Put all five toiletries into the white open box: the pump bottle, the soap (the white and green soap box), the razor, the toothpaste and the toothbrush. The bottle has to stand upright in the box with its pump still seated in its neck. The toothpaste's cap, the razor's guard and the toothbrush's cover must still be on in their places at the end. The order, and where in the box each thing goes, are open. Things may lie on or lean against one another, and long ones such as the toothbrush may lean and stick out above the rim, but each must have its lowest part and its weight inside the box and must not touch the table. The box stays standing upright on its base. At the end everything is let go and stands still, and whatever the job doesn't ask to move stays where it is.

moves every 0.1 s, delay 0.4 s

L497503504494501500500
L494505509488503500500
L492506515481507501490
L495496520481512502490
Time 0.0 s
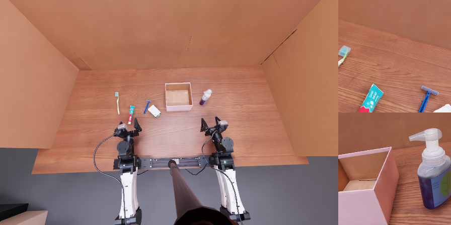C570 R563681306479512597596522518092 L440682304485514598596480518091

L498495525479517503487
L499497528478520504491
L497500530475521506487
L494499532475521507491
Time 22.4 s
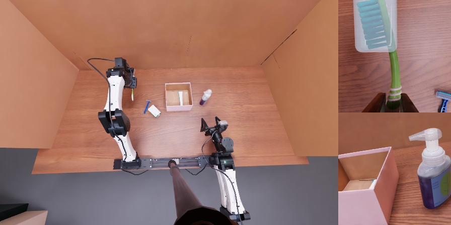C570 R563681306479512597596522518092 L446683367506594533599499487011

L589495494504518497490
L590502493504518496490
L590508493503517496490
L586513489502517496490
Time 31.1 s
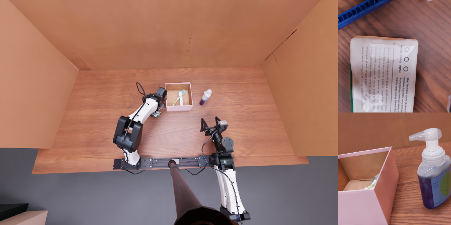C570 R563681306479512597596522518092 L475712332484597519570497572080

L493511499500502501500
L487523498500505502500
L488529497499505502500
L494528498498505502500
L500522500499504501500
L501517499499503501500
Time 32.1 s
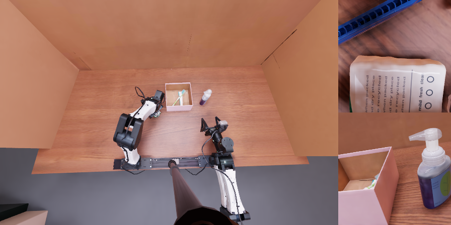C570 R563681306479512597596522518092 L472722332483596521570497571080

L502506499498503500476
L503503500499502499480
L505493505501502498491
L507483509504502497491
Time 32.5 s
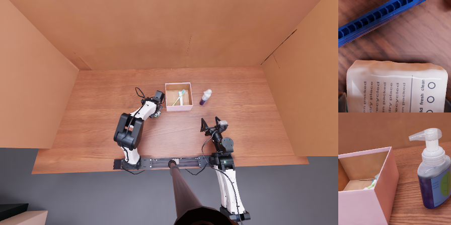C570 R563681306479512597596522518092 L471722333482596522571497571066

L508467513506502497491
L509450517507502496490
L511426526510504495490
L512409533512505495490
L520415542510510495490
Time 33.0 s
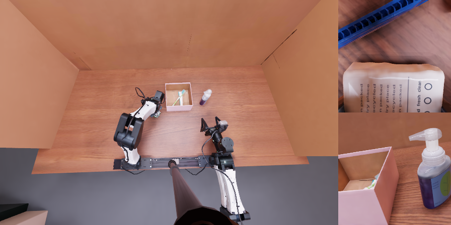C570 R563681306479512597596522518092 L471722333482596521571498570053

L528429547508515496490
L543445547507523497490
L554461542504528498490
L569474533503533498490
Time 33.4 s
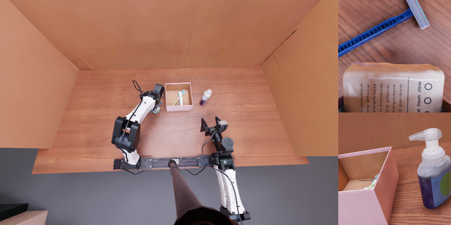C570 R563681306479512597596522518092 L472701338483596524572496569053

L582479528504537496490
L591491518505539496490
L594501510504539495490
L592510500503537495490
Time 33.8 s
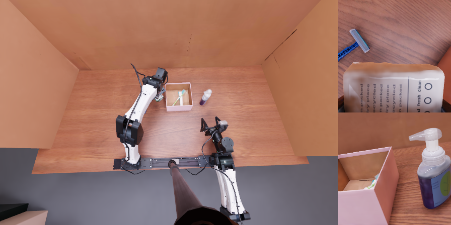C570 R563681306479512597596522518092 L483685354489594532584492553053

L590513495503536495490
L565511488502528496490
L544506484501521496490
L523500487500513497490
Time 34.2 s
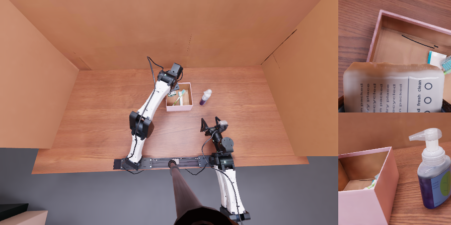C570 R563681306479512597596522518092 L509686359504593537597488520053

L513496489500509498490
L513487494502507496490
L513486494502506496490
L513484494502506496490
